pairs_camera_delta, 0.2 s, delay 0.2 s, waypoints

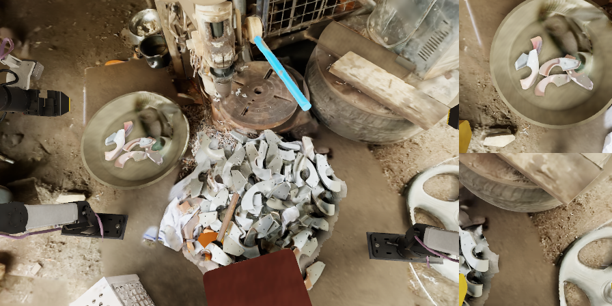R 593 -83 616, 9 -11 99, 99 6 -9, 94. L -489 -133 688, 7 -10 99, 100 7 -7, 94. Camera 1021, -4 -39 -92

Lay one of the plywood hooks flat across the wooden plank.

L: position x=+0 y=+6 z=+28 grip=-32
